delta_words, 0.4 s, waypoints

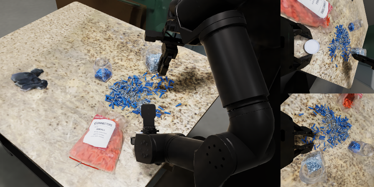R 92 837 970, -25 97 -1, -4 0 100, 27. L 27 883 628, -1 77 64, 100 -1 2, 68. Camera 898, 0 71 71, 100 0 0

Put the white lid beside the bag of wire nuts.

R right 0 L right 2 down 7 away 4 tipaway 1 open 17
